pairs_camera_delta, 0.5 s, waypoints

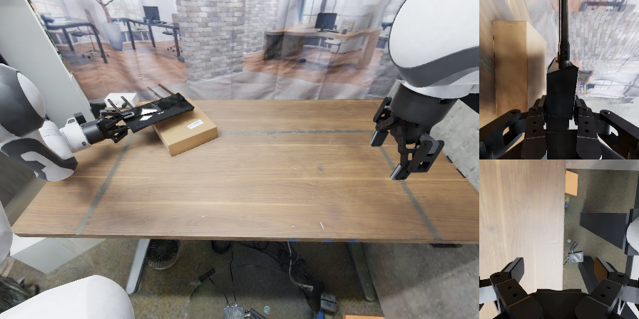R 287 -2 439, 3 71 71, -1 71 -71, 85. L -409 -148 843, 77 -42 47, 2 -73 -68, 30. Camera 628, -2 -69 -72

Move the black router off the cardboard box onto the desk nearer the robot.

L: position x=-2 y=-3 z=-14 rotation rx=+1.3 ry=+0.5 rz=-0.6 grip=-30
